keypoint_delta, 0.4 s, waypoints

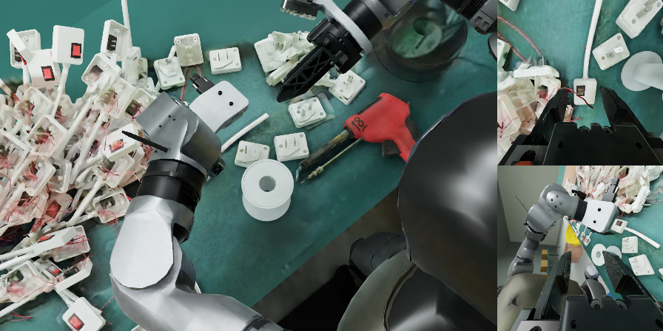R 37 607 303, -72 35 -60, 4 88 47, 46. L -64 742 275, 15 98 14, 71 -1 -71, 48. Camera 770, -1 94 33, 100 1 0

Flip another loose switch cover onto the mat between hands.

R500500500500496498500504502 L502514499502501496496501503
